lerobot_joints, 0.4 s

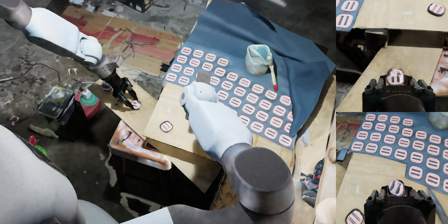R joints 35 61 -87 87 122 -29 29, 621 -39 54, 44 24 -86, 48 -88 0, 41. L joints 137 52 -54 -80 -83 -2 24, 531 218 -56, 21 -45 -87, -90 -43 0, 44. Camera 74 -363 963, 42 37 -83, 66 -75 0
{"right_j1.pos": 35.4, "right_j2.pos": 60.9, "right_j3.pos": -86.9, "right_j4.pos": 86.6, "right_j5.pos": 121.6, "right_j6.pos": -29.2, "right_j7.pos": 28.5, "right_grip.pos": 40, "left_j1.pos": 137.1, "left_j2.pos": 51.5, "left_j3.pos": -54.3, "left_j4.pos": -79.8, "left_j5.pos": -83.4, "left_j6.pos": -1.6, "left_j7.pos": 24.4, "left_grip.pos": 43}

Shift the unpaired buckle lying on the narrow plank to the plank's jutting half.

{"right_j1.pos": 35.4, "right_j2.pos": 60.9, "right_j3.pos": -86.9, "right_j4.pos": 86.6, "right_j5.pos": 121.6, "right_j6.pos": -29.2, "right_j7.pos": 28.5, "right_grip.pos": 26, "left_j1.pos": 137.4, "left_j2.pos": 51.7, "left_j3.pos": -54.5, "left_j4.pos": -79.6, "left_j5.pos": -83.4, "left_j6.pos": -1.9, "left_j7.pos": 24.4, "left_grip.pos": 26}
